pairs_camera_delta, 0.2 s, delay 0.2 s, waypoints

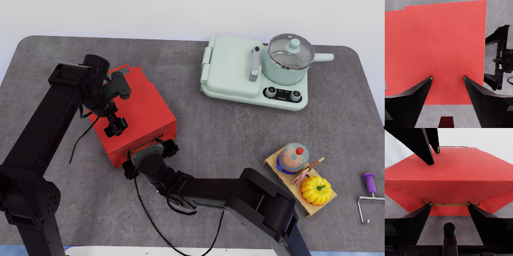R -152 60 873, -47 -50 73, 86 -44 25, 86. L -219 -24 817, 17 33 93, 49 79 -37, 70. Camera 850, 3 -48 -88

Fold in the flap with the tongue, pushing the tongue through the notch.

R: position x=-1 y=-12 z=-4 rotation rx=+3.3 ry=-1.8 rz=+2.2 grip=+1 | L: position x=-10 y=+17 z=+11 rotation rx=-4.6 ry=-3.5 rz=+1.4 grip=+1
